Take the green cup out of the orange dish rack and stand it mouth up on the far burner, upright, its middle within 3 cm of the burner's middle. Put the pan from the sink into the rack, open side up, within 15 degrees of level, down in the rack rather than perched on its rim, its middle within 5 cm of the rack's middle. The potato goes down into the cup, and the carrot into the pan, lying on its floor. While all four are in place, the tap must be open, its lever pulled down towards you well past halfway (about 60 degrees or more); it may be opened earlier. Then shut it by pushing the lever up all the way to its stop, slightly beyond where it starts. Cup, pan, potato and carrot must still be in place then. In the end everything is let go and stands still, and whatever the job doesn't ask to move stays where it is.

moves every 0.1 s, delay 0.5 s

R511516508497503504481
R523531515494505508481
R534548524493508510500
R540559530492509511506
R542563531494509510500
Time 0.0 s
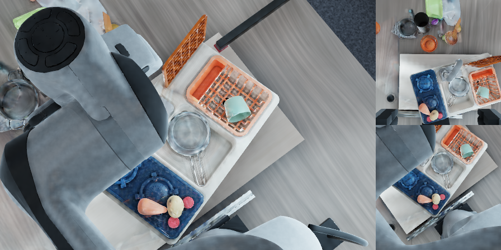C580 R468682290502600501580498561079e535597197

R541564531495509509500
R542564529496509508500
R544564527497509506500
R548563524498508505500
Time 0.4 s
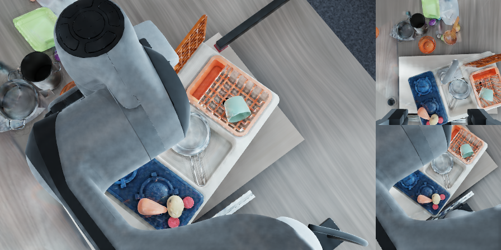C580 R473688294495600498583505556058e535596200

R551563520499508503500
R554562515500507502500
R556561510501506500500
R556559504502505498500
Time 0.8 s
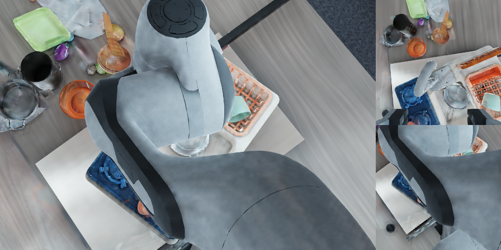C580 R486705303484599496587516547058e530593211

R556557500503505497500
R551551497503504495500
R547546497504503494500
R538540498505504493500
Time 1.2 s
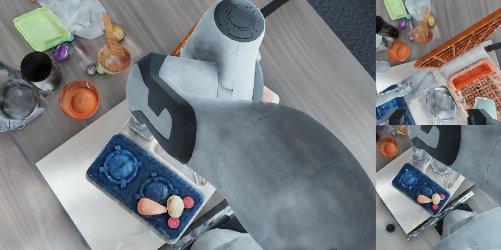C580 R501722309478597498590522538058e524591227

R531536498506506494500
R520527500504504495500
R512518501502502496500
R507511503
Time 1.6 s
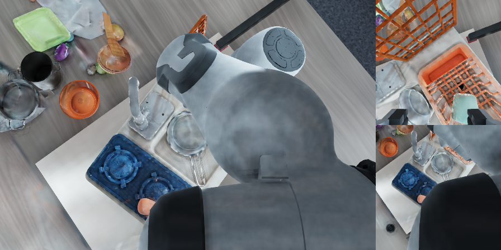C580 R517736308476597504592521532058e516593243

R504507503
R503505502
R503505501
R503504500
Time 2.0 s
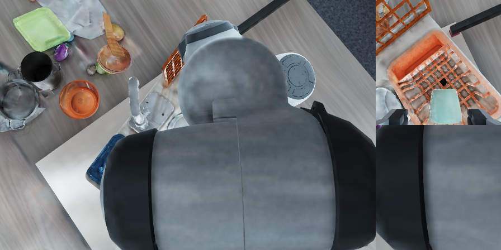C580 R525745306481598511595515527058e509597254

R502503500
R501502500
hold
hold
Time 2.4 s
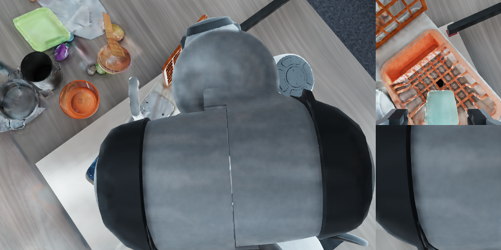C580 R526746307483598512595514527058e507599257

hold
hold
hold
R499502500
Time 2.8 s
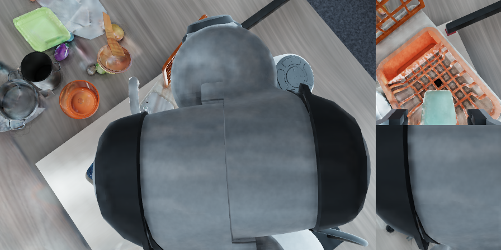C580 R526747307483598511595513527058e507599258

R499505500
R499508500500499501500
R500509500
R500511501
R499511501500499501500
R497512501
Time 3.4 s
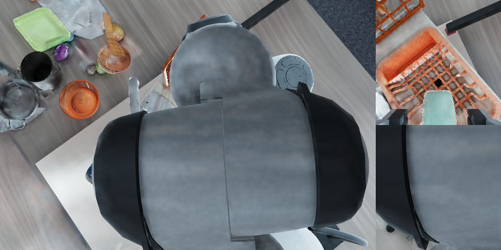C580 R526747307483598511595513527058e507600258

R497512501501499502500
R497512502
R498512502
R498512503
